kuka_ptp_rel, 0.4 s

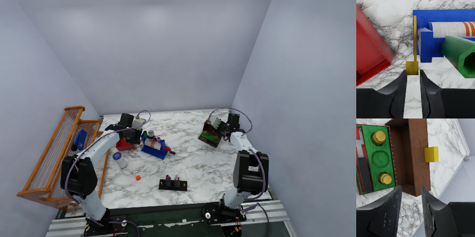R joints -14 93 66 -14 -22 -64, 449 -375 134, 75 20 -63, 61 -57 55, 30. L joints -18 105 87 -41 5 9, 412 167 115, 45 -23 -86, -46 -89 0, 18. Camera -111 -68 879, 67 -4 -74, -8 -100 -2

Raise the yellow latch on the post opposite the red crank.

R: PTP_REL {A1 -7.06, A2 3.00, A3 -0.03, A4 -3.81, A5 -16.83, A6 1.06}
L: PTP_REL {A1 -0.68, A2 7.07, A3 14.23, A4 -11.09, A5 -1.03, A6 -0.23}
L: GRIP(13.6)
